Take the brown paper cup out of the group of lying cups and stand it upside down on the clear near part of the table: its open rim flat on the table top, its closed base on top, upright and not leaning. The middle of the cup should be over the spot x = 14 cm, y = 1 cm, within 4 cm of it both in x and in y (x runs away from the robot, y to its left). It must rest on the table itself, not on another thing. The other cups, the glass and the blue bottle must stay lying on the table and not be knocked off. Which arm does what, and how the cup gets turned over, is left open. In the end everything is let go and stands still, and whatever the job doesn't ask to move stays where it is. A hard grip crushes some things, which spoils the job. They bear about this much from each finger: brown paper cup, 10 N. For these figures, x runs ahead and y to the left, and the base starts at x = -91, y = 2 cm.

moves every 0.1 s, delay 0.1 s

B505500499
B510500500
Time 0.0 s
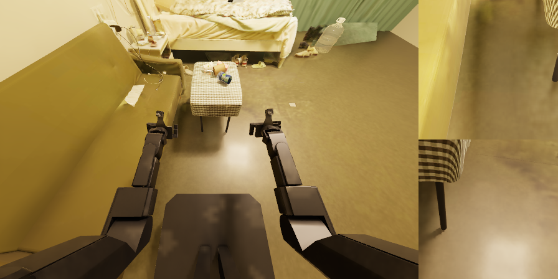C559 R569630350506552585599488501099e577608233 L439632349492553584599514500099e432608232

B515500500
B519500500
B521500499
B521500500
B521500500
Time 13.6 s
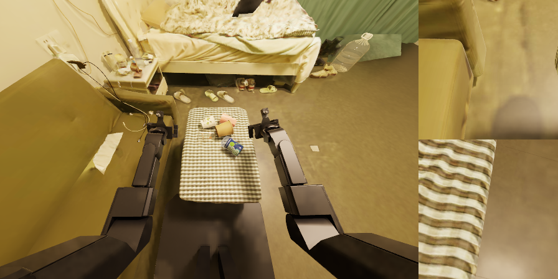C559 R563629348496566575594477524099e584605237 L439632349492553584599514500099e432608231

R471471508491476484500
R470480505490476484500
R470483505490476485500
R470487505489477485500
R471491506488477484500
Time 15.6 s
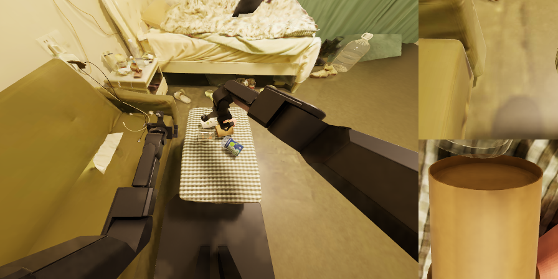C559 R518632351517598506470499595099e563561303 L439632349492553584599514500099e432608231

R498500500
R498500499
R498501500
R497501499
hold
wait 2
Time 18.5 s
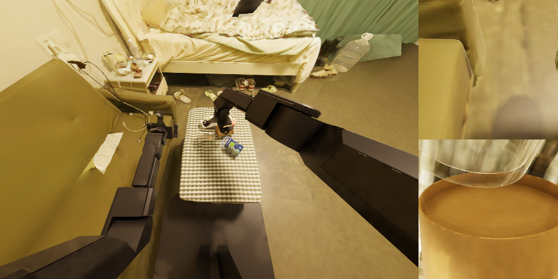C559 R520642350517599505472500596087e559561304 L439632349492553584599514500099e432608231

R503503503
R502505503
R502504503
R503503503
R503503504
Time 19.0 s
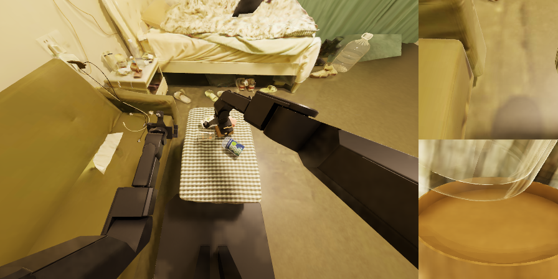C559 R520645350516599504471500596087e558561304 L439632349492553584599514500099e432608231

R503503504
R503503504
R502503504
R503503503
R503500503
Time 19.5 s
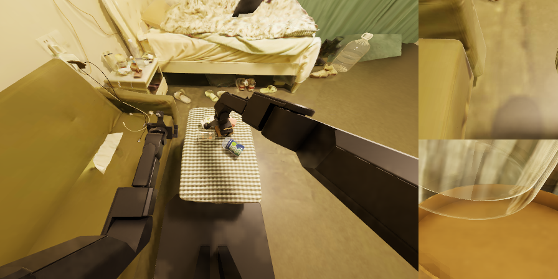C559 R521648350517599504472500596087e556561304 L439632349492553584599514500099e432608231

R502498503
R502498503
R501498503
R501498503
R500498502
hold
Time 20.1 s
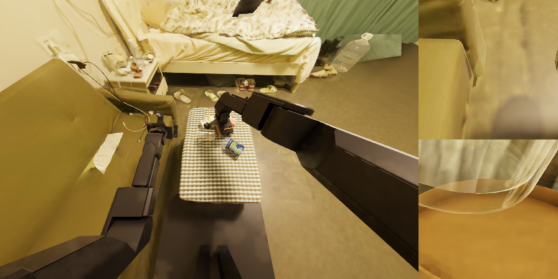C559 R521648351517598505472500596087e555560304 L439632349492553584599514500099e432608231

hold
hold
R500500500500501500492
R500500500500501500492
R499500500500500501495
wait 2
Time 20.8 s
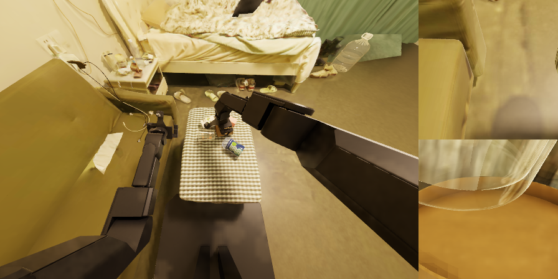C559 R521648351517598505472500596081e555560304 L439632349492553584599514500099e432608231

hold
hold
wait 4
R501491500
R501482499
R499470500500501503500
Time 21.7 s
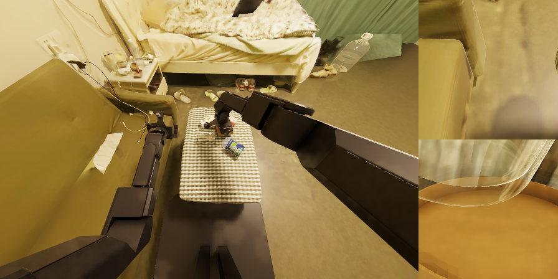C559 R520645351518598505472500596081e559561304 L439632349492553584599514500099e432608231

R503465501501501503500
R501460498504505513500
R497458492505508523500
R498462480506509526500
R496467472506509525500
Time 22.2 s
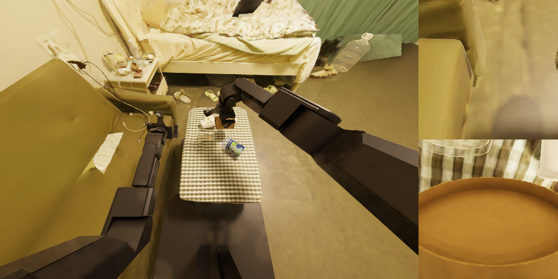C559 R520624350495599510486490598080e577566297 L439632349492553584599514500099e432608231

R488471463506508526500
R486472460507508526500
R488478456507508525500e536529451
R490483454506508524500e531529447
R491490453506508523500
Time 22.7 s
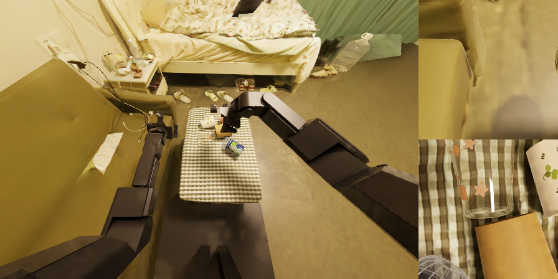C559 R513613332455586524511479597080e595581275 L439632349492553584599514500099e432608231

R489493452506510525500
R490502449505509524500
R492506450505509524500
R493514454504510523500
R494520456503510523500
